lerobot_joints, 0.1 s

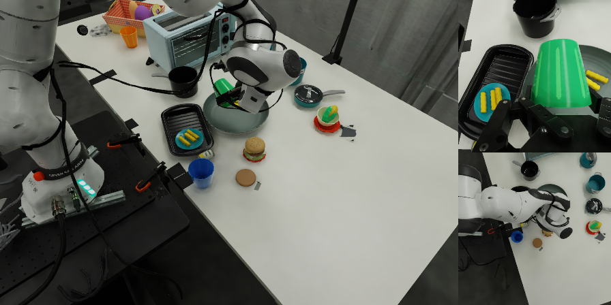R joints -21 29 2 -116 42 118 49, 528 -42 117, -5 66 -75, 99 -8 -14, 78. Camera 44 -638 791, 39 48 -78, 78 -63 0
{"j1.pos": -21.2, "j2.pos": 28.7, "j3.pos": 2.0, "j4.pos": -115.6, "j5.pos": 42.0, "j6.pos": 117.7, "j7.pos": 49.2, "grip.pos": 89}

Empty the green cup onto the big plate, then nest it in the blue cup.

{"j1.pos": -15.5, "j2.pos": 19.5, "j3.pos": -2.1, "j4.pos": -124.7, "j5.pos": 32.6, "j6.pos": 124.4, "j7.pos": 63.7, "grip.pos": 43}
